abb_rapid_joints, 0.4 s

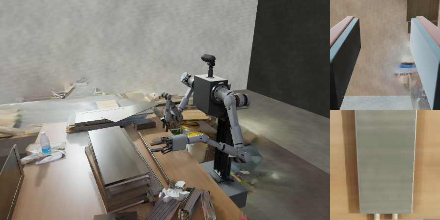R joints 125 -101 -109 -106 0 137 24, 413 -129 95, 12 0 -99, -4 -100 0, 77. L joints -93 -58 89 -118 -5 30 63, 751 569 358, 100 0 0, 0 1 -100, 31. Torso joints 629. Base. Head 0 35. Camera 1061 1551 949, -34 -88 -34, -93 36 0
T_ROB_R: MoveAbsJ [125.4,-101.4,-109.5,-106.0,-0.5,136.8,24.1], vmax, fine, tool0;
T_ROB_R: g_MoveTo 77.4;
T_ROB_L: MoveAbsJ [-93.2,-58.3,89.3,-117.7,-4.9,30.4,62.9], vmax, fine, tool0;
T_ROB_L: g_MoveTo 31.2;
Set_torso [629.0];
Set_base [0.0,0.0,0.0];
Set_head [0.0,35.0];

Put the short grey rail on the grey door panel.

T_ROB_R: MoveAbsJ [123.1,-100.7,-110.0,-104.8,-0.3,132.8,24.3], vmax, fine, tool0;
T_ROB_R: g_MoveTo 78.2;
T_ROB_L: g_MoveTo 31.6;
Set_base [0.0,-0.1,0.0];
Set_head [0.0,34.8];
